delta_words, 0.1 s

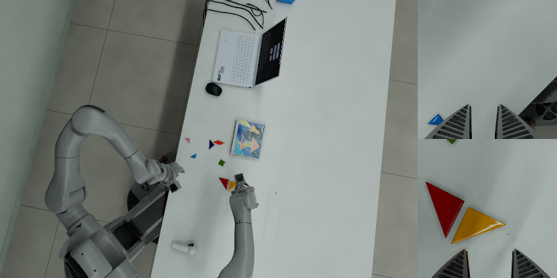R 159 1432 -83, 1 100 2, 97 -1 24, 51. L -151 1393 12, 22 98 1, -84 19 -51, 30. Camera 1477, 0 99 13, 100 0 0

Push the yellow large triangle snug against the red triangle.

R left 10 near 1 tipnear 1 ccw 23 tipleft 1 open 1 L tipaway 0 open 1
